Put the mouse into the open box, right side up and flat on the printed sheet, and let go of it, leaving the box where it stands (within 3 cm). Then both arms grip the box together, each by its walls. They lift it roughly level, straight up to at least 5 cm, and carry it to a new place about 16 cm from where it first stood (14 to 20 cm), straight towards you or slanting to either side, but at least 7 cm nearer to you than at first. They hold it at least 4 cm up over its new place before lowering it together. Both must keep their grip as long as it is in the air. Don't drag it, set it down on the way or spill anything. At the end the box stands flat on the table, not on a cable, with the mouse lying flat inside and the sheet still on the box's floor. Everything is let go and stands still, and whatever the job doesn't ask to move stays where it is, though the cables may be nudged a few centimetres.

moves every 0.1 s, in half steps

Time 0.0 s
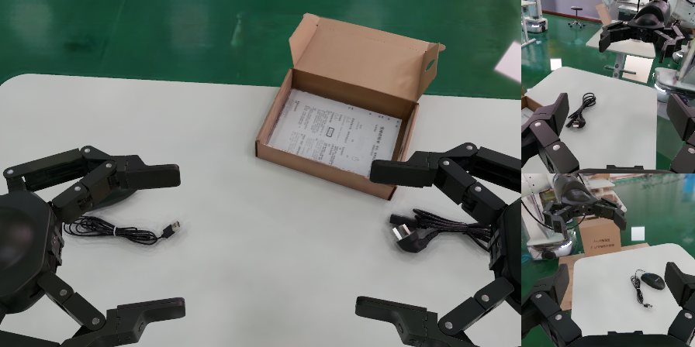C561 R512565276403512521522509597095e614555204 L490569277598513515517488402095e385556212

R507510514496504498500 L492510507500498502500
R514520527492510497500 L485520513498496506500
R528538552485518493500 L470540526499492510500
R537554566481524491500 L456552537499488514500
R546566581479530489500 L449564542497486516500e486476495
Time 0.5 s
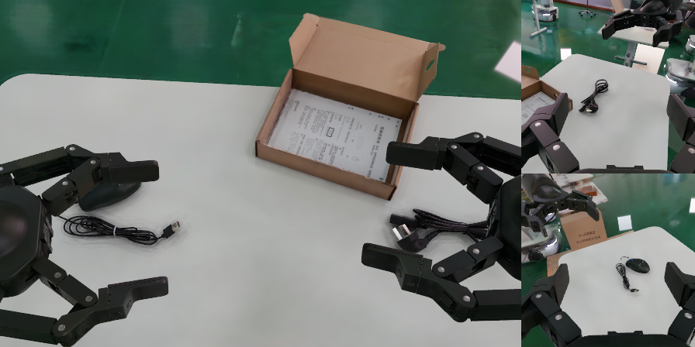C561 R518573288408520533536519591095e615554204 L483577283595521521524489404095e384554211

R548572585475532488500 L443570546497486518500e486476497
R550574589475534488500 L439568550497484518500
R552568591477534488500 L441566550497484518500
R552568591477534488500 L443572548497484520500
R551564593477532488500 L441570548497486520500
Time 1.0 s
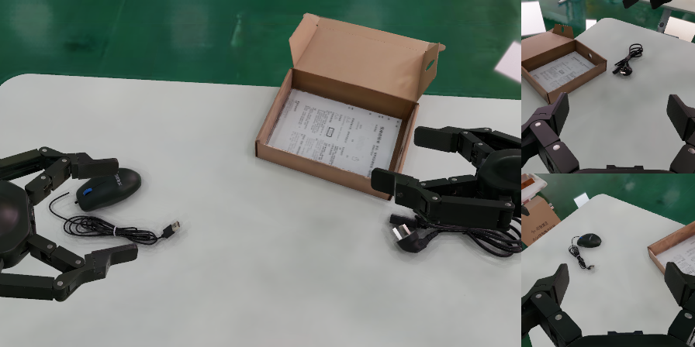C561 R531594310424540551564535568095e615551206 L469596295587537533538491408095e382551211

R551562593479532487491 L441570548497486518500
R549558595479534485491 L443566550499484518500
R544558591479534485485 L447568548499486518500
R542550591483534485489 L445572546497486518500
R538546584483534485485 L445568550497484518500
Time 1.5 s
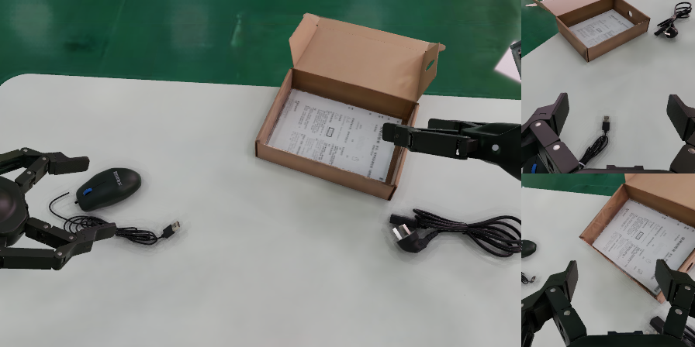C561 R545613332449561560586539533078e611548219 L453614307574551543552497414095e383551213

R531546578485532483490 L445566550497484518500
R525542574485532483485 L445568548497486518500
R523546567483534483489 L445568548499486518500
R519544565483532483485 L447566550499486516500
R514546561483532485490 L447568548497486516500
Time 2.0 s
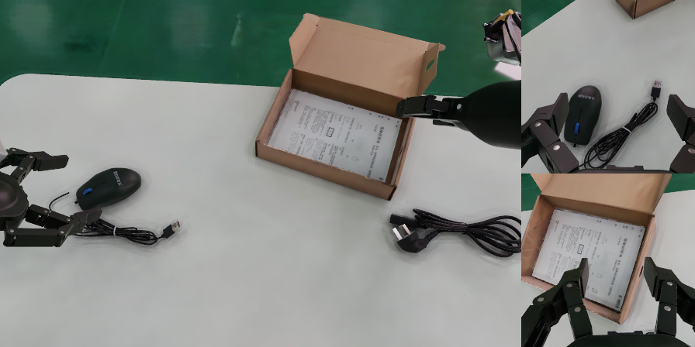C561 R557628349481578560596528494056e597547238 L438632320558564551563505422095e385553217

R508540554485530487485 L455558545499488516500
R499536546485524487489 L463550541499488514500
R492526535489518491485 L472538528499492510500
R486514525494512494490 L481526521499494508500
R489508515496506498494 L489514515
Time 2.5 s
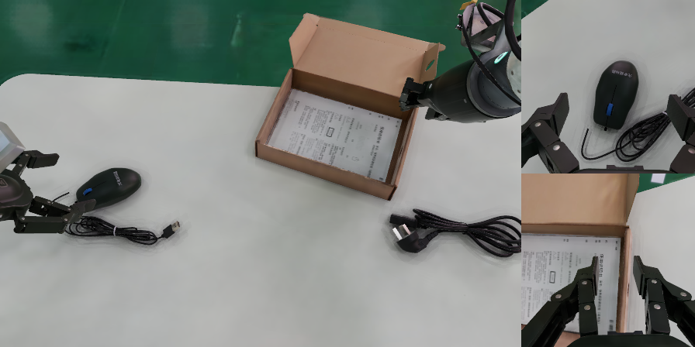C561 R561637358499585553594518472036e577544253 L429643327547570554568510428095e389555222

R493502513498502498500 L495508508
R493500509 L498504504
R490498505 L504500502
R496498502
hold
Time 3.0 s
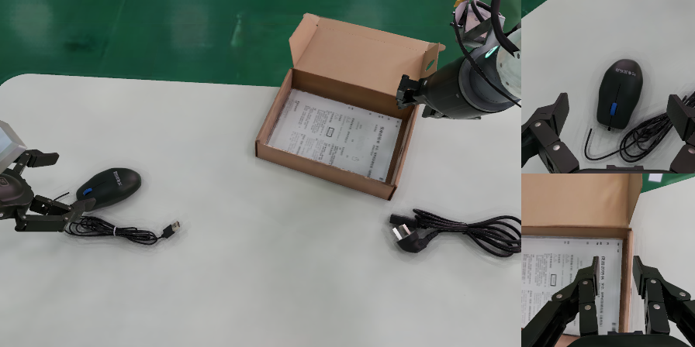C561 R560637359500585553594517472035e574543254 L429644328546570554568511428095e390556222

hold
L498510502506498498481
L494522504510496495481
L496554498504496496487
L506568502
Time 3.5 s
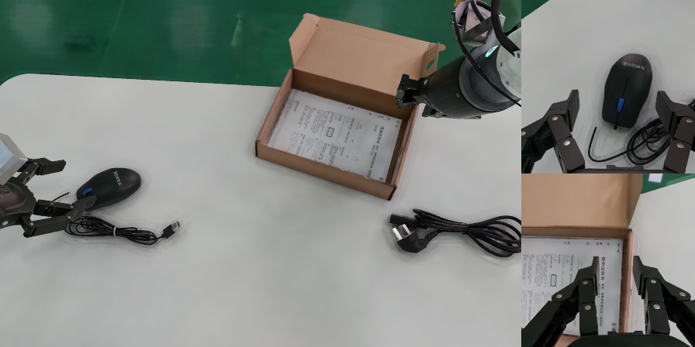C561 R560637359500585553594517472035e574543254 L427651329546567558570513429077e392560222

L519554507
L523534510
L515518511e519512511
L510508505
L506500504e502504496
